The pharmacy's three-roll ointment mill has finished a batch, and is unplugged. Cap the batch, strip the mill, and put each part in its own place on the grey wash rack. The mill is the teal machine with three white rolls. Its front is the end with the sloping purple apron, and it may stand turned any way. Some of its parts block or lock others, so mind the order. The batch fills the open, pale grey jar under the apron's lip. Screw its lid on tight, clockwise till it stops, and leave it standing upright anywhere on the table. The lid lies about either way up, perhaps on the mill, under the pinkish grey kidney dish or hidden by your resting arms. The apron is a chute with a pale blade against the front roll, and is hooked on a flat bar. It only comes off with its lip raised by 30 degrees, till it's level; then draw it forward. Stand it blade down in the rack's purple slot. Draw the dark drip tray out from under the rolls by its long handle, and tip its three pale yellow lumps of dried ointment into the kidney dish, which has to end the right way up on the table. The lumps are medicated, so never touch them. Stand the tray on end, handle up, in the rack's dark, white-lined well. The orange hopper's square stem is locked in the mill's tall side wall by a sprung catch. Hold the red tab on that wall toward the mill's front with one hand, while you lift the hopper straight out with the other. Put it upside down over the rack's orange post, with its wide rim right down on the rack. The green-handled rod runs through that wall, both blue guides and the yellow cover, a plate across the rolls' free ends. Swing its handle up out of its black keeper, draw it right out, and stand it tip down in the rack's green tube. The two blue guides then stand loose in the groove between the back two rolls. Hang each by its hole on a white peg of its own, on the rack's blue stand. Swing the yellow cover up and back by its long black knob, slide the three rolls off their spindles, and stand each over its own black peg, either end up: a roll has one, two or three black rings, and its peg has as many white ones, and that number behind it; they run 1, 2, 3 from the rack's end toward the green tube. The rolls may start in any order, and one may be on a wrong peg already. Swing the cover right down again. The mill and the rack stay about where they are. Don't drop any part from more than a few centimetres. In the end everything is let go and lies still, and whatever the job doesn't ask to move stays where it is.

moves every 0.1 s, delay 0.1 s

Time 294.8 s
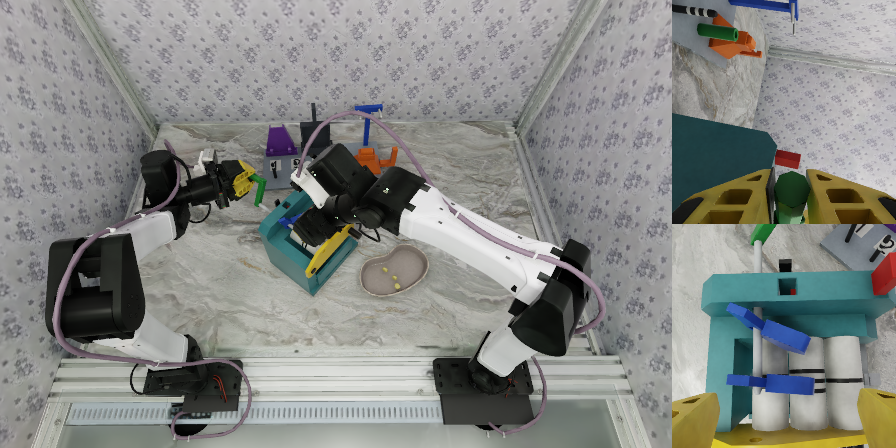C559 R489657349454580538564500577070 L455662382587515547506402520015

L512505491495506498490
L512505491495506498490
L507504494496504498490
L503504497497502499490
L502504498497501499490
L499504500497500500490
L497504502497499500490
L495504504497498501490
L493504506498497501490
L491504508498496502490
L488504510498495502490
L488504510498494502490
L490504509498495502490
L490504509498495502490
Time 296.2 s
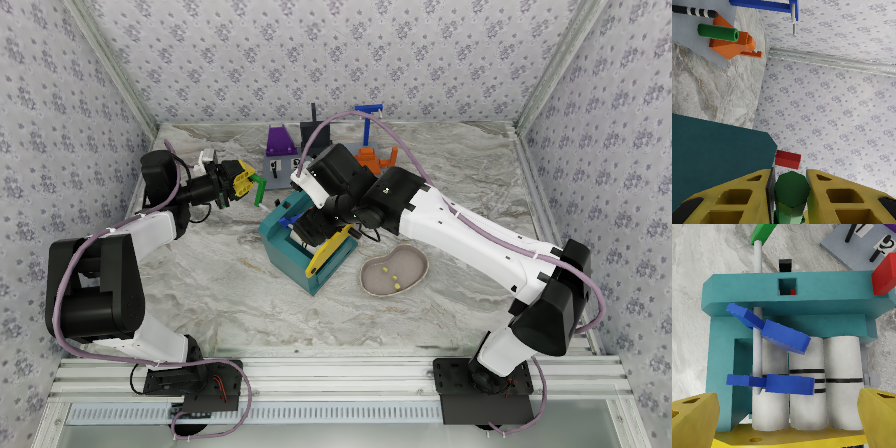C559 R489657349454580538564500577070 L455662382587515547506402520015

L490504509498495502490
L490504509498495502490
L490504509498495502490
L490503509498495502490
L490503508499495502490
L490503508499495501490
